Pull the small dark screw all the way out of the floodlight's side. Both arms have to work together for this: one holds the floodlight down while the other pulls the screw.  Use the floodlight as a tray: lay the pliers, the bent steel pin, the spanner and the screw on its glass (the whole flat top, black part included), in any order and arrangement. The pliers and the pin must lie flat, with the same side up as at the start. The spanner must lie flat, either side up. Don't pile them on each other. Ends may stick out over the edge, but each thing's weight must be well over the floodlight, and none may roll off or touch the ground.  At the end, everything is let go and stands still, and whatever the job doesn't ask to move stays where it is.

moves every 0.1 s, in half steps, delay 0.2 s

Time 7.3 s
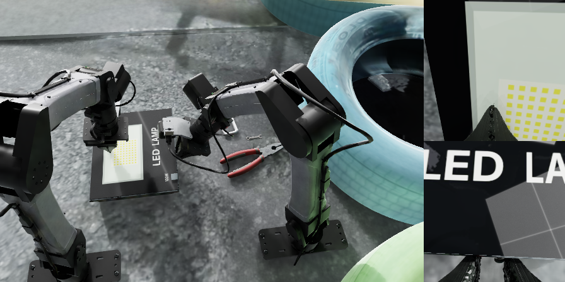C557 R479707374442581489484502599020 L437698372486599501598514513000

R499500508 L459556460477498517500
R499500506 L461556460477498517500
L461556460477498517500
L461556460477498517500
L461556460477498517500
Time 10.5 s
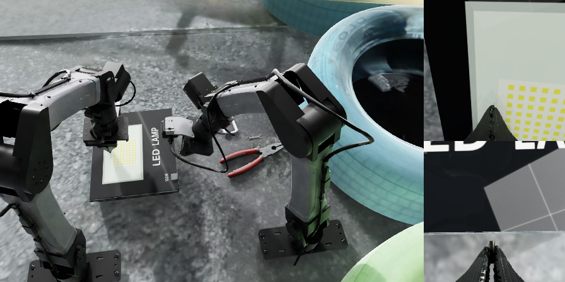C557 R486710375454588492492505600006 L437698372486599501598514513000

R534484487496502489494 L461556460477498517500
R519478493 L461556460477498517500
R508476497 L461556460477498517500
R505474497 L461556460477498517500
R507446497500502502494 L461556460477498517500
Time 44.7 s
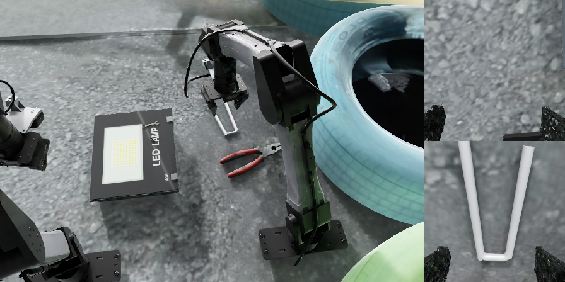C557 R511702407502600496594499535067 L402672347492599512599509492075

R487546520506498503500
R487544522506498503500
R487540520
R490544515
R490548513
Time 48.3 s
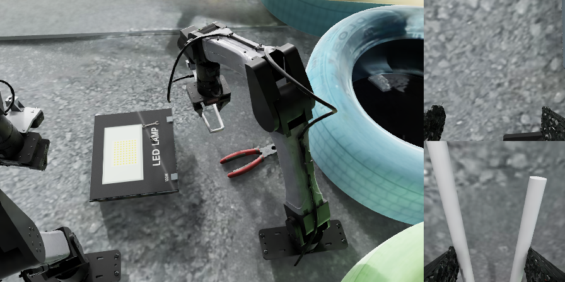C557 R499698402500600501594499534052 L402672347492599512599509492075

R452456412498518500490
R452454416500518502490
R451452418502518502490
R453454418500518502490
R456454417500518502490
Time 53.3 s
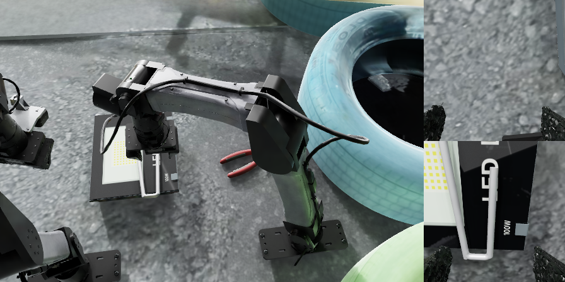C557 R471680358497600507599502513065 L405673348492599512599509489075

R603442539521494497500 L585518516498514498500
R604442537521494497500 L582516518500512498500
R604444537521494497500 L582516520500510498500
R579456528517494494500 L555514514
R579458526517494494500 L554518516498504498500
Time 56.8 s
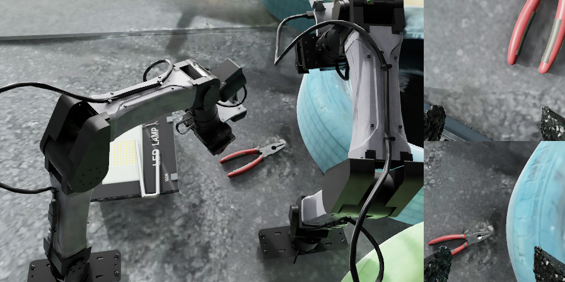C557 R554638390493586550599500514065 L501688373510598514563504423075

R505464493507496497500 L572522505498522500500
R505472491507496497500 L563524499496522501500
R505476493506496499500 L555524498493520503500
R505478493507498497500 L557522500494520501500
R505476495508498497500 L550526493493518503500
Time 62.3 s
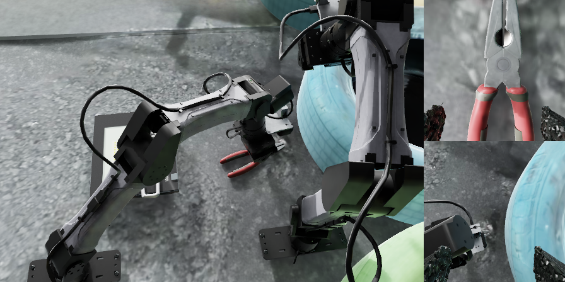C557 R555633388492585552599500517065 L531706378517598509541501409075

L503540490
L503540490496496501500
L501534490
L503522494
L504504499
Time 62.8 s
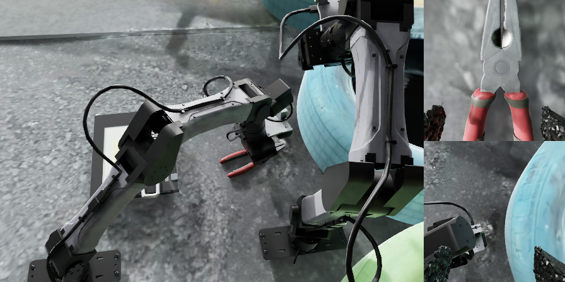C557 R555633388492585552599500517065 L532710378516598508542501409075

L502496502
L500496502
L498496500
L498494500
L498494500
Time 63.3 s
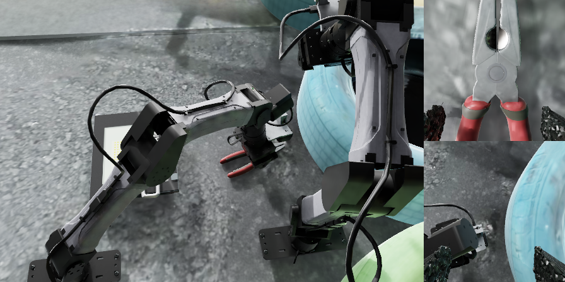C557 R555633388492585552599500517065 L532712377516598507543500410075

L498494502
L498494500
L500494500
L500494500
L500494502
L500494502
L500494502
L500494502
L500494502
L500494502
L502494502
L502494502500502500460
L502494502500502500460
L502494502500500500460
L501494504502500500460
L501494504502500500460
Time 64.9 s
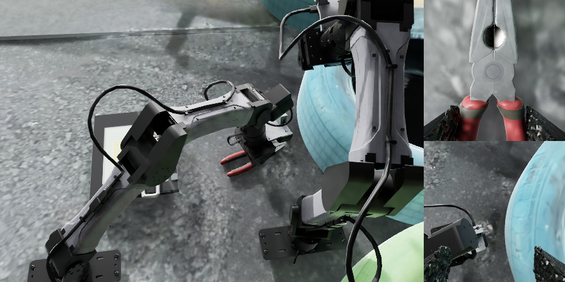C557 R555633388492585552599500517065 L532712377516599506543499410052

L501494506502500500460
L499458506502496500490
L497422506502492500490
L467396503502478500490
L437384499500466502490
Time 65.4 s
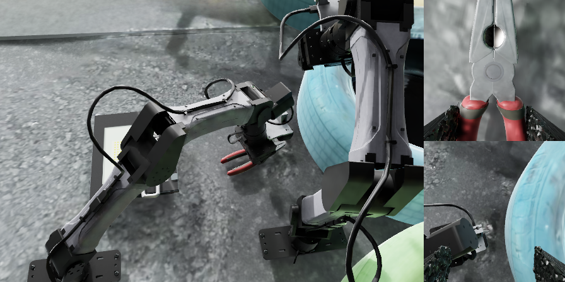C557 R555633388492585552599500517065 L532709377516598507543499410052

L406404490497462506490
L391410496502460502490
L388422504504460501490
L420442506507470497490
L432454510507472495490
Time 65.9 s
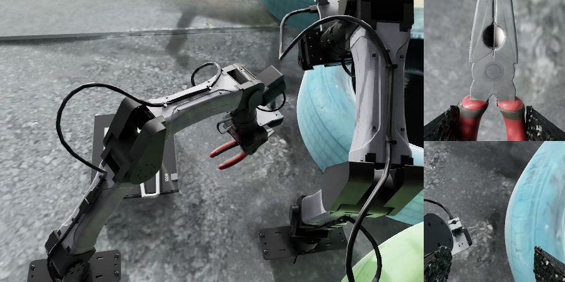C557 R555633388492585552599500517065 L522696376512599507557499418052

L429462504507472495490
L415462504507468495490
L434458508509474491490
L435452515514472490490
L433456514516472490490
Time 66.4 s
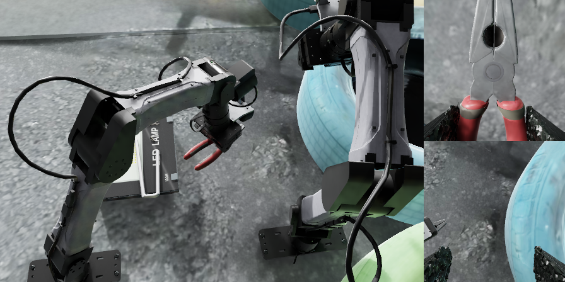C557 R555633388492585552599500517065 L505693375507600506569500428052

L418462510513470492490
L434466510511474494490
L432466512511474494490
L430468510511474494490
L415470504511470494490
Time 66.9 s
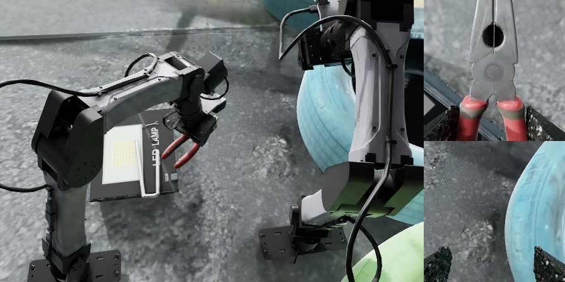C557 R555633388492585552599500517065 L491688376507599510579500439052

L429472504511474494490
L430470506511474494490
L430472506513474494490
L417474504511470496490
L431478504511476496490
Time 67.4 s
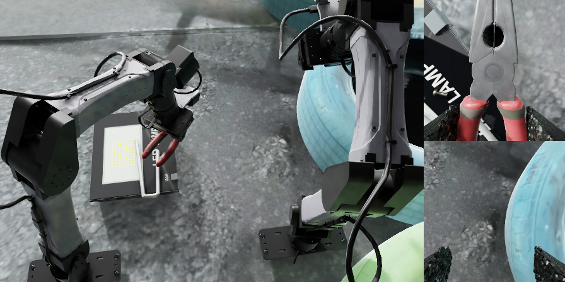C557 R555633388492585552599500517065 L477685376506599512587500451052

L430476506511476496490
L425478501511476496490
L411478499509472495490
L429480500508476497490
L432486498510478497490
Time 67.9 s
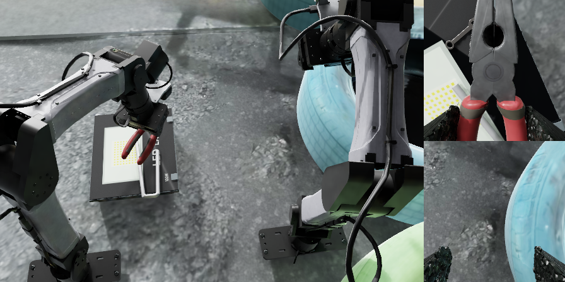C557 R555633388492585552599500517065 L462682377505599515594501466052

L428498493508478497490
L415506489507474497490
L433500500509480495490
L457522506513482496490
L475542506515484496490
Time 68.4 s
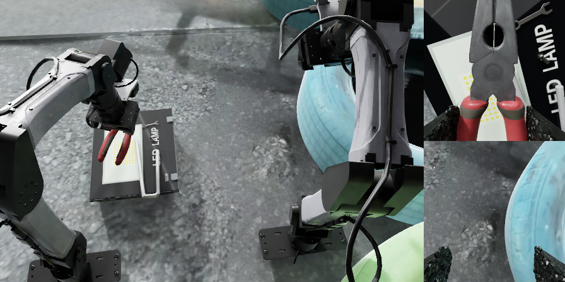C557 R555633388492585552599500517065 L446682376502599516599501484052

L477556505515482496490
L480540511515482496490
L487528520517486494490
L497520524519490495490
L499524518515494496490
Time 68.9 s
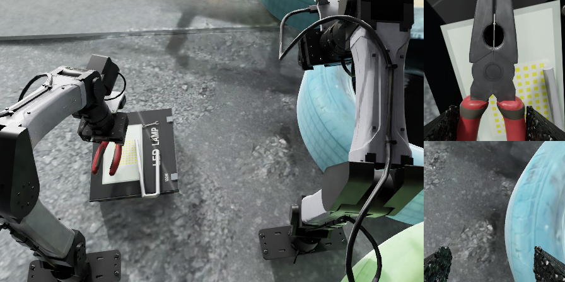C557 R555633388492585552599500517065 L440691374501599515600501492052

L498522512512494498490
L497518506508494499490
L496516501504494499490
L497518495
L497520492500494498490
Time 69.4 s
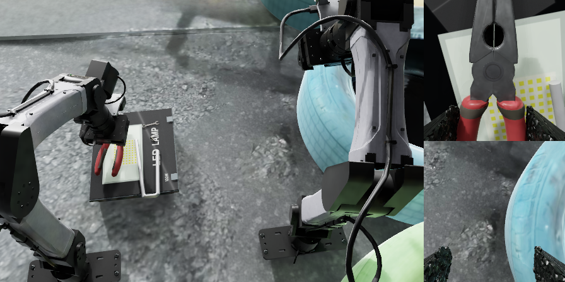C557 R555633388492585552599500517065 L440695375501598518600500493052

L496524487498494500490
L495518491
L497516493
L497516495
L497516495
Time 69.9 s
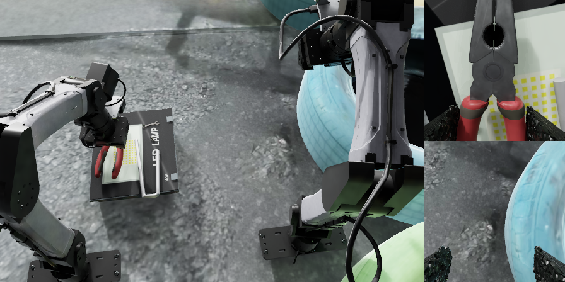C557 R555633388492585552599500517065 L440696374501598517600500494052

L497516495
L497516495
L496512497
L498504502
L499500506
L499500506
L499500506
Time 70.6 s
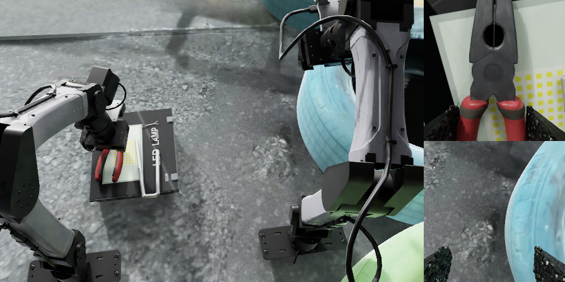C557 R555633388492585552599500517065 L440698373501599516600500495052

L499498506
L499498504502500500515
L499498504502500500515
L500498502500502500513
L499500494
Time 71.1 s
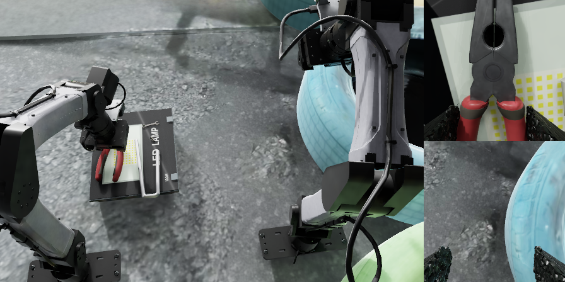C557 R555633388492585552599500517065 L440698374501598518600499496059

L497502490
L500502488
L498466488
L497430490
L481394479
L463372464
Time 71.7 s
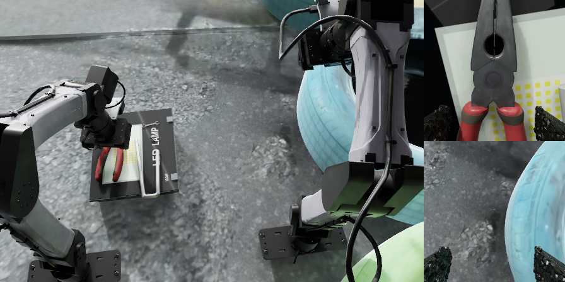C557 R555633388492585552599500517065 L440697375502598519600499496065

L444398439
L438428424490504503500
L441456419486508502500
L465474438486510500500
L468458445488512498500
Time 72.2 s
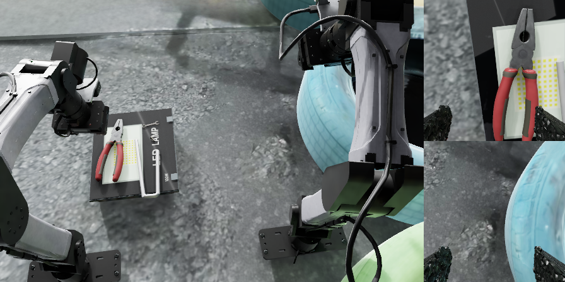C557 R555633388492585552599500517065 L430677371499597523600501501065

L466438444490512497500
L474422458495510495500
L493422467497510495500
L512452473495512495500
L514480476491510495500
